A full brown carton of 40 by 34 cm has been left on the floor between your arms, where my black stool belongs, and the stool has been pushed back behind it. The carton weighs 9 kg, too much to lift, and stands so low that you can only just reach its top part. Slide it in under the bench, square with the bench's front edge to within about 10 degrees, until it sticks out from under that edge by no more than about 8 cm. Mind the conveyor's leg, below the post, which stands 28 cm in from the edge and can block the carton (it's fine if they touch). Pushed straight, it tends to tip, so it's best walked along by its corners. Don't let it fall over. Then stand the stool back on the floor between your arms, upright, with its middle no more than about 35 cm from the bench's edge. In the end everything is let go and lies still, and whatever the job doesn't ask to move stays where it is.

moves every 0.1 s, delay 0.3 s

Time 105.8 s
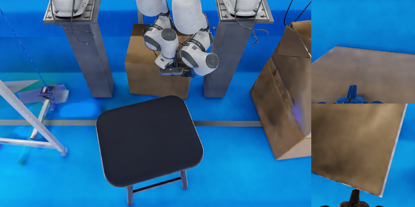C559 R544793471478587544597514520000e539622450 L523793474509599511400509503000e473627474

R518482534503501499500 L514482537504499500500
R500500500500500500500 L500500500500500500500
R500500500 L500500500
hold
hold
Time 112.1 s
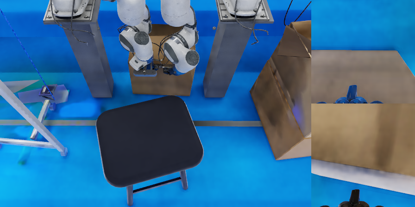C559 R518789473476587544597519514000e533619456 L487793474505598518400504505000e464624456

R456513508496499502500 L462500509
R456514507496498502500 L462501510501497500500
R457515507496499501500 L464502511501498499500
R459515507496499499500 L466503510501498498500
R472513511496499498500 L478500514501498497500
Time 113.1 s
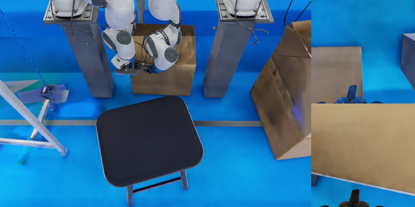C559 R490792479470586540595527514000e528624468 L460795480498598520400497505000e458628452

R494496520 L501489522501497497500
R493494524 L500488526501497498500
R492492528 L498487530502497498500
R491490533 L497486534502497499500
R490489535503502501500 L495486538506497500500
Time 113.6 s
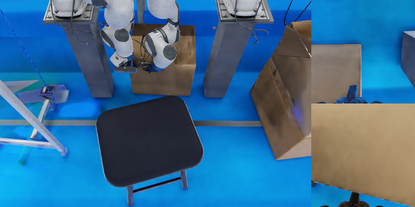C559 R489793480470587539595526515000e527625470 L460794481500598518400499505000e458628452

R488487538505503502500 L493485542510496501500
R487485541508503503500 L492484546513495503500
R486484544510503503500 L490482550516495503500
R486483547512504504500 L488480554519494504500
R486482550514504504500 L487478558521494504500
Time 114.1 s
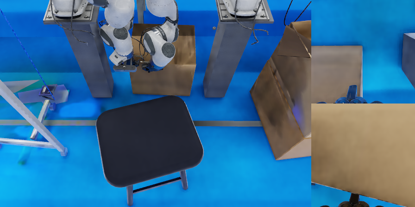C559 R488792480471588537596525515000e526624472 L460793481501599516400500505000e459628452

R486480553515503504500 L485477562522493505500
R486479556516503504500 L485475566523493505500
R486478559517503504500 L485474570523493505500
R488480558515503503500 L487476568520494503500
R489480559515504503500 L488475569521494503500
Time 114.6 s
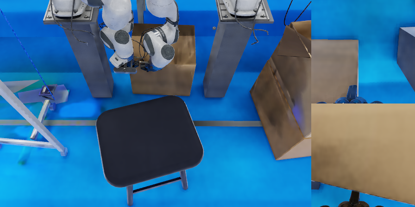C559 R486791481470586541595527514000e526623471 L458792482497597525400496503000e456626448

R491480560516504503500 L490475571522494503500
R493481558515504502500 L492476568520495502500
R495481558515504502500e492491511 L494474569521495502500
R496480559516504502500e492492511 L495473570522495502500
R497482557515504502500 L497474567520495502500
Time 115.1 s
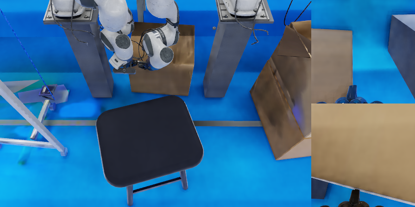C559 R482788484467582547594529515000e527623470 L454790486492593535400491500000e453624444

R498482558515505501500 L498474568521495501500
R500489546512505500500 L501480555518496500500
R500500500500500500500 L500500500500500500500
R500500500500500500500 L500500500500500500500
L502496513
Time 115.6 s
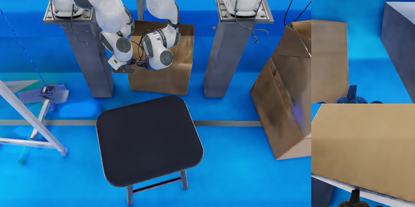C559 R480786486465577553593531517000e527623469 L451789490487589543401487497000e451623441

L503495514
L503495513
L504496509
L504496507
L504497507
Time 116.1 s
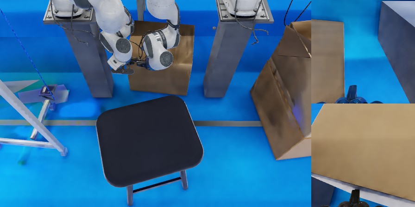C559 R480786486465577554593531517000e527623469 L450789490486589543401486497000e451623441

L504497507
L503497506
L502497504
L502497504
L502497504
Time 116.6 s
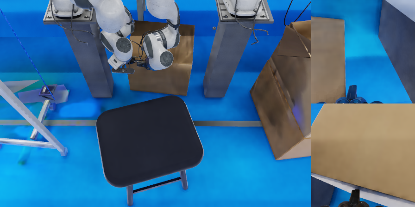C559 R480786486465577554593531518000e526623470 L450789491486589543401486497000e451623442

L502497503
R505505498497501499500 L508501503497501498500
R509510496494501498500 L514504502494503497500
R514516495492501497500 L520507502492505496500
R518520495490501496500 L526510501490505494500
R520522496490501496500 L532513501491505494500
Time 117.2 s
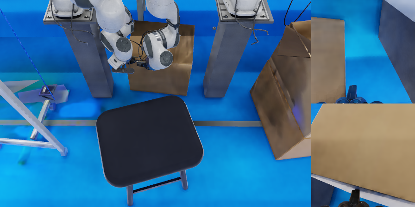C559 R480786486465577553594531517000e526623470 L450789491486589542401486497000e451623442

R500500500500500500500 L500500500500500500500
R500500500500500500500
R498498499 L495497501
L495497501
L495497501
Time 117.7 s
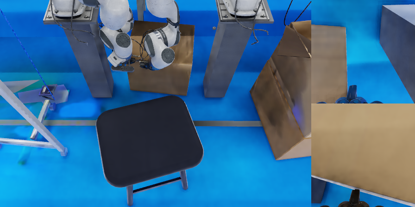C559 R484790486467581548594530514000e526624473 L451789490487592537401486500000e455623445

L497498500
L498498499
L498498499
L498498499
L498498499
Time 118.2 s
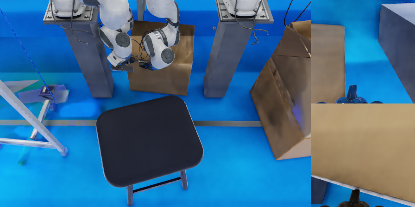C559 R484790486467581548594530514000e526624473 L450789491487592537401486500000e455623445

L499499498
L500500498
L500500496
L500501496
L500501496
L500501498
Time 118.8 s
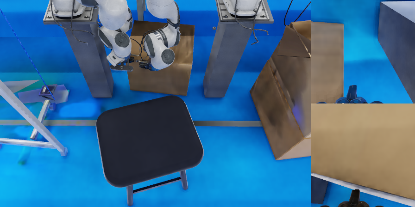C559 R484790485467581549594530514000e526624472 L449788492487591538401486500000e454623444

L500502499
L500502499
L500502499
R500499499 L499502490
R499499498 L498502481
R499499497 L497502477
R499499496 L495501477
R502502496498501499500 L502504487497501499500
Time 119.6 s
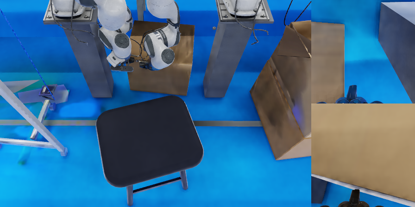C559 R484790485467581548594530514000e526624472 L450788490487591539401487499000e453622443

R505505496495502498500 L508507497495501497500
R508507496493502498500 L514511505493501496500
R509509499492503498500 L519514508492502495500
R509510501493504498500 L520517510491502496500
R509511501493503499500 L521519509492503496500
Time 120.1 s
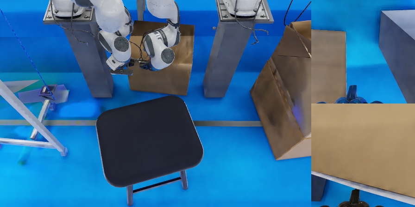C559 R485791484468583547595529514000e526624472 L450788485489592538401488500000e452622442

R506509507495502500500 L515516511493503498500
R504506513496502500500 L510512513494503499500
R501503517 L504507514495503499500
R500500518 L502504515496503499500
R499497521 L500501520497503500500
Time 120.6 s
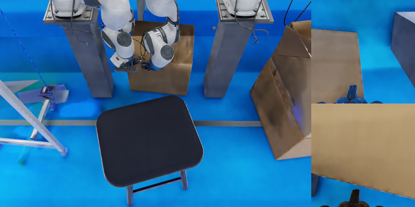C559 R488792484472586542596526509000e525625474 L457791489493594533400492500000e455625447

R498495525 L499499524498503500500
R498493530 L498497528
R497491535502502502500 L498495532
R496489539503502502500 L498493536
R496487544504502502500 L497491540
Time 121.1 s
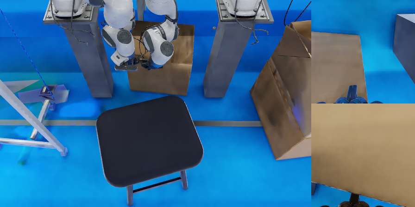C559 R488793485473588538596526509000e525624475 L458792489494595529400493502000e458626449

R495487546506502502500e490489516 L496491543504501501500
R494488548508503502500e491490516 L495491545506501502500
R494489550510504503500 L494490548509501502500
R493489552511504503500 L492489551511501503500
R492488555513504503500 L491488554513501503500
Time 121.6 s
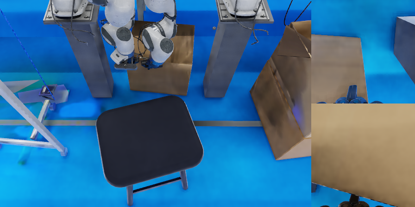C559 R488791485473589536596526509000e524623475 L458791489495596526400494503000e459626451

R490487557515505503500 L489487558516501504500
R489485560516505503500 L488485561518501504500
R489484562517505503500 L487484564519501505500
R490483564517505503500 L487483566519500504500
R490483565518506503500 L488481568520500504500
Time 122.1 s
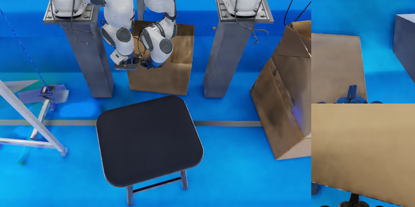C559 R486791486473588538596527508000e524622476 L457791489494595529400493503000e458625449

R491482567519506503500 L489480569521499504500
R493481568520506503500 L489478571521499504500
R494481568520506502500 L491477571522500504500
R496480568520506502500 L493476571522500503500
R497480568521507502500 L494475570523500503500
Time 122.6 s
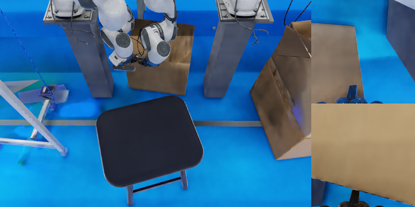C559 R482788489472584545596528507000e524621475 L453789494491591541401488503000e452625444

R499479568521507502500 L496474570523501503500
R501488552518506501500e497504512 L498482553518501502500
R504496538515505500500e500510511 L501490538514501501500
R500500500500500500500 L500500500500500500500
R500500500500500500500 L500500500500500500500
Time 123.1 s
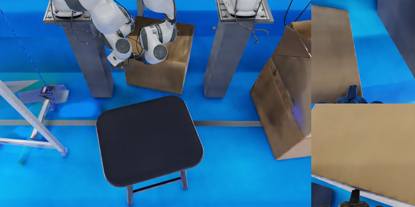C559 R478784495471578556595530508000e523621475 L449786502487583554401484500000e446625439

hold
hold
hold
R508500494499499500500 L504501497497500499500
R516500489498498500500 L509501494496501499500
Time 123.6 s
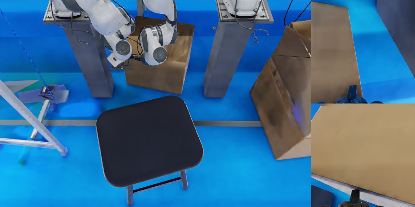C559 R478784495471576558595530509000e524621475 L449786502486581557401484499000e445625438

R529500484497498500500 L520501489493501498500
R538499482496497500500 L529501486491501498500
R532498485497498501500 L527501488492501499500
R534497485497497501500 L533501487490501500500
R535498484496497502500 L538503485489502499500
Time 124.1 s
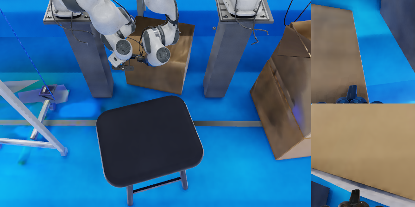C559 R483785492471578556595528510000e524620474 L452786500488583554401486500000e446624438

R529498486497497502500 L533504486490502499500
R531499488497497502500 L536505486489502499500
R532500488496497501500 L539506485488503499500
R529500489496497501500 L537507486488503499500
R530502489496497501500 L541508486488503499500
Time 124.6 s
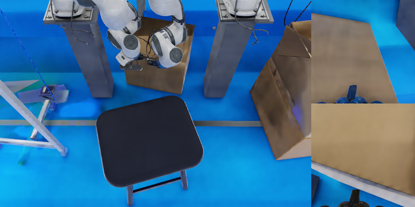C559 R497786487470580552595527513000e525618470 L464786496491588546401490501000e453621443

R531502490496497501500 L544508487487503498500
R530503490496497501500 L544509487488503498500
R531505491496497502500 L545510487487503498500
R532507492496497502500 L546511487486503498500
R532508492496497502500 L547512485486503497500
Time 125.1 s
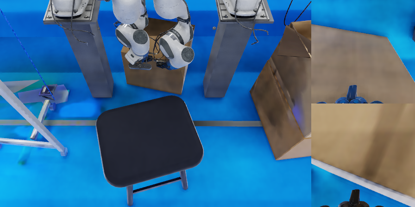C559 R510788484469582548595527515000e527618465 L479787491495594535400493503000e463620452

R532511494497498502500 L548513486486503497500
R531512495497498502500 L549514487486503497500
R530514496498498502500 L549516488487503497500
R521511498498498503500 L537515491490502498500
R520512498499499504500 L535517493493502499500
